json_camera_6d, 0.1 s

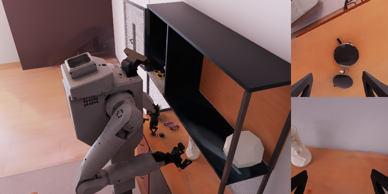R 257 378 1605, 84 8 53, 43 51 -75, 89. L 70 276 2158, -1 85 53, 13 -53 84, 71. Base. Head 17 57. Camera 1521, 0 -83 -56
{"right": {"position": [0.257, 0.378, 1.605], "rotation": [0.329, -0.856, -0.398, 0.428, 0.511, -0.745], "gripper": 0.089}, "left": {"position": [0.070, 0.276, 2.158], "rotation": [-0.992, -0.074, 0.104, 0.127, -0.526, 0.841], "gripper": 0.071}, "base": [0.000, 0.000, 0.000], "head": [0.303, 1.003]}

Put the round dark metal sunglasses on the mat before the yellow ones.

{"right": {"position": [0.257, 0.378, 1.605], "rotation": [0.329, -0.856, -0.398, 0.428, 0.511, -0.745], "gripper": 0.089}, "left": {"position": [0.073, 0.272, 2.161], "rotation": [-0.992, -0.070, 0.107, 0.128, -0.538, 0.833], "gripper": 0.072}, "base": [0.000, 0.000, 0.000], "head": [0.303, 1.004]}
